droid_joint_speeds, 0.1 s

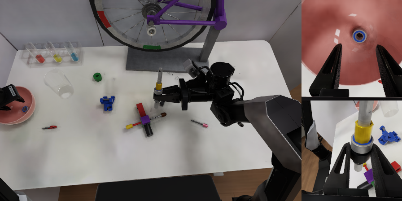R joints 20 115 -50 -56 66 19, 341 -46 182, 5 100 -6, 85 -7 -51, 26. L joints 20 124 -106 58 -1 -10, 392 469 75, 16 6 -98, 49 -87 3, 50. Camera 87 -3 696, 42 -3 -91, -7 -100 0

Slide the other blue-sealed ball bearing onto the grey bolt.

[0.00, 0.00, 0.00, 0.00, 0.00, 0.00, 1.00, 0.00, 0.08, -0.03, 0.04, -0.03, 0.04, 0.49]
